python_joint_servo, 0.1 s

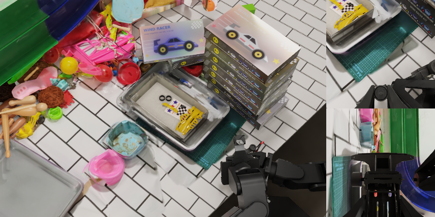R joints 9 22 48 -108 82 -4 20, 299 -7 84, 87 50 0, 0 0 100, 35. L joints 38 -29 -89 132 21 61 -65, 307 23 135, 59 -41 -69, -57 -82 0, 14. Camera 122 459 1151, 38 -34 -86, -67 -74 0
right.servo_j([0.154, 0.379, 0.830, -1.884, 1.433, -0.069, 0.354])
right.gripper.move(0.035)
left.servo_j([0.662, -0.513, -1.555, 2.299, 0.364, 1.060, -1.132])
left.gripper.move(0.014)

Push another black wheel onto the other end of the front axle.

right.servo_j([0.154, 0.379, 0.830, -1.884, 1.433, -0.068, 0.355])
right.gripper.move(0.000)
left.servo_j([0.650, -0.517, -1.557, 2.285, 0.375, 1.053, -1.110])
left.gripper.move(0.000)
